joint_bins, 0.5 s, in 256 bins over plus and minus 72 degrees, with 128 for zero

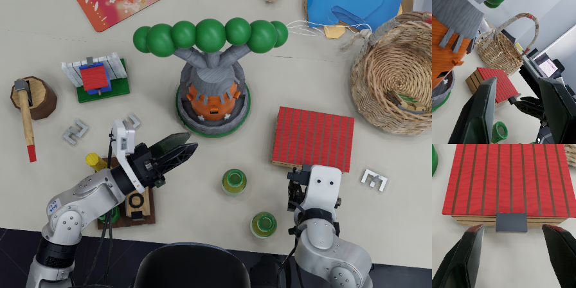R joints -6 -29 -10 -48 86 65 -64, 255 -172 74, 77 -6 -64, -9 -100 -1, 49. L joints -15 37 6 -27 -92 45 -6, 281 45 174, 58 -81 2, -56 -38 73, 35. Camera 96 -14 917, 24 2 -97, 7 -100 0

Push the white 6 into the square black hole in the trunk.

128 128 128 129 127 128 128 155 69 165 86 173 171 161 88 106
